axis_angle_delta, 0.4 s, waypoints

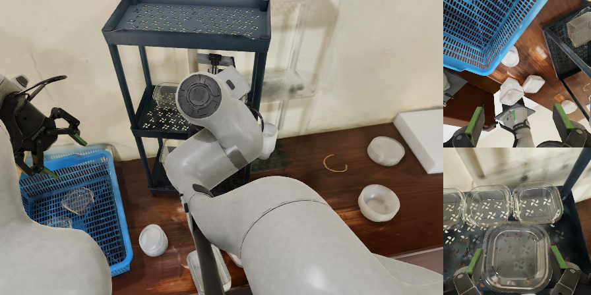R 481 -93 374, 68 -17 -71, -26 -96 -2, 88. L 383 259 359, -11 -40 -91, 77 -61 17, 91. Camera -117 -2 925, 64 -12 -76, -18 -98 0

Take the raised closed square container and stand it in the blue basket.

right position: 0.1 -0.3 1.3; rotation: -0.92 -0.25 -0.29 1.7; gripper: 7.5
left position: 0.0 0.0 0.0
